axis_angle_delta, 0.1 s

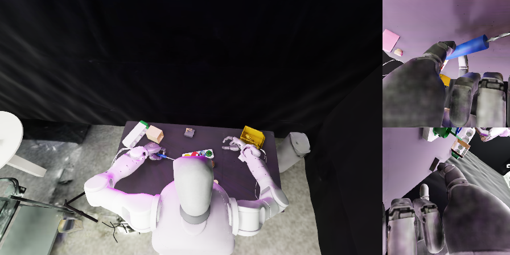R 505 -197 77, 2 82 -57, -96 18 22, 36, tips -46 -73 199, -45 -118 199, -25 -78 97, -4 -80 91, 14 -84 82. L 413 236 54, -8 -37 -92, 95 -32 5, 14, tips -39 90 190, -40 115 191, -22 83 95, -3 85 90, 15 90 78. Camera -93 -1 1357, 50 3 -87, 4 -100 -1

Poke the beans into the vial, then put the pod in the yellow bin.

right position: 0.0 0.0 0.0; rotation: 0.12 0.12 0.99 0.1; gripper: 3.9; thumb: 0.0 -0.1 0.0; index: 0.0 0.0 0.0; ring: 0.0 0.0 0.0; little: 0.0 0.0 0.0
left position: -2.0 1.9 -1.0; rotation: 0.78 -0.10 -0.62 6.4; gripper: 0.0; thumb: 0.0 0.0 0.0; index: 0.0 0.0 0.0
